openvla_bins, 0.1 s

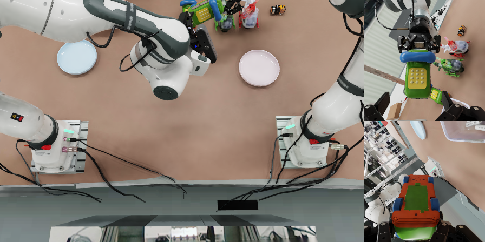R 124 -427 898, -79 61 -5, 44 63 63, 61. L 53 -346 865, 28 -78 56, 43 63 65, 89. Camera 1030, -1 -28 -96

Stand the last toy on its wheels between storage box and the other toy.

128 128 128 128 128 128 61 129 122 132 127 128 130 254
